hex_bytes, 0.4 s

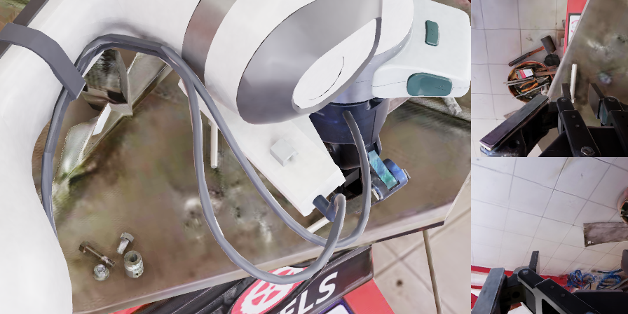R 596 909 27, 25 87 42, -85 -1 52, 88. L 80 768 521, 2 100 0, -63 1 78, 26. Camera 810, 0 81 59, 100 -1 0

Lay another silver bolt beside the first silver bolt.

80080080080080080001483EAA87CF7F77FE4899ED
